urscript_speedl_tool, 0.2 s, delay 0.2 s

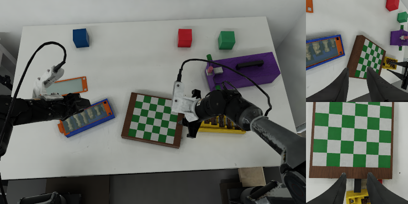R 93 776 253, -35 93 13, 17 -7 98, 29. L -204 681 259, 55 74 37, 76 -64 15, 25. Camera 853, 0 93 37, 100 0 0

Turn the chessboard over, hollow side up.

speedl(in_tool([0.002, -0.001, -0.002, 0.00, 0.00, 0.00]), a=5) # right
rq_move(175) # right
speedl(in_tool([-0.009, 0.103, 0.009, -0.30, -0.15, -0.63]), a=5) # left
rq_move(180) # left
